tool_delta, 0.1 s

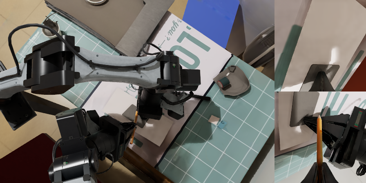R -16 716 19, 63 68 37, 12 -56 82, 7. L 22 806 55, -17 86 -48, -7 -49 -87, 0. Camera 822, 0 99 16, 100 0 0

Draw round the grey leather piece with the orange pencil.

R490481478497503495493 L501511490497503501500
